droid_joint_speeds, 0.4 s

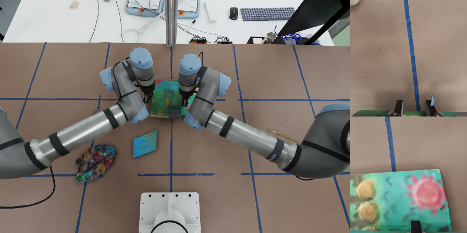R joints 38 -37 66 -81 114 159, 562 -76 51, 0 -2 -100, -99 15 0, 0. L joints -41 -144 -63 -102 -116 -143, 586 107 49, 0 2 -100, 99 -13 0, 43. Camera 194 -4 829, 34 -2 -94, -1 -100 2

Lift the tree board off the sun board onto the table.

[-0.03, 0.09, -0.09, 0.00, -0.02, -0.10, 1.00, 0.00, 0.12, -0.15, 0.04, 0.01, -0.11, 0.50]
